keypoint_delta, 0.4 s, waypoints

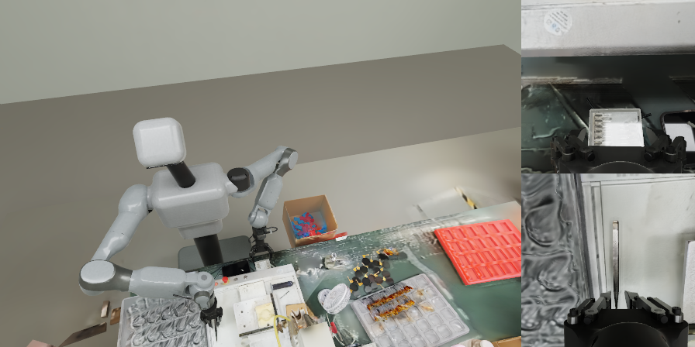R -198 1366 275, 5 96 -26, 98 0 19, 22. L 11 1516 621, 11 86 -49, -98 0 -22, 88. Camera 1547, 0 77 64, 100 0 0

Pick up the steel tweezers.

R500522500502500501494501498 L502521491496500499505500501
